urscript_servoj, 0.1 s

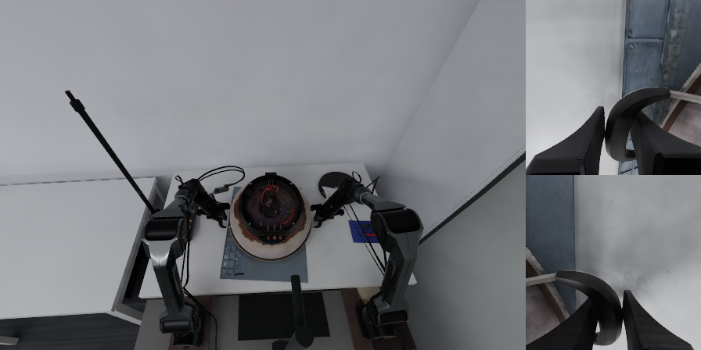R joints 5 114 -72 28 54 -13, 360 -185 34, 0 36 -93, 1 -93 -36, 20. L joints 0 116 -79 -26 62 14, 378 223 44, -2 -35 -94, -3 -94 35, 21. Camera -122 44 891, 65 0 -76, -3 -100 -2
servoj([0.0886, 1.9940, -1.2542, 0.4805, 0.9371, -0.2257]) # right
rq_move(199) # right
servoj([0.0027, 2.0173, -1.3775, -0.4472, 1.0746, 0.2464]) # left
rq_move(194) # left

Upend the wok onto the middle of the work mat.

servoj([0.1063, 2.0124, -1.2622, 0.5084, 1.0695, -0.2219]) # right
rq_move(255) # right
servoj([0.0517, 2.0672, -1.4040, -0.4292, 1.2355, 0.3261]) # left
rq_move(255) # left
